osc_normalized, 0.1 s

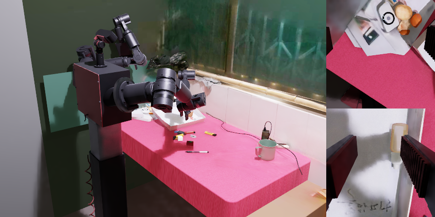R 573 86 71, 32 24 -92, 4 -97 -24, 46. L 377 467 358, 30 3 -95, 62 -76 17, 86. Camera -724 -1443 861, 55 76 -34, 81 -59 0

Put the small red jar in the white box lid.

[-0.002, 0.002, 0.016, 0.000, 0.000, 0.000, -0.13, 0.000, 0.000, 0.000, 0.000, 0.000, 0.000, -1.00]
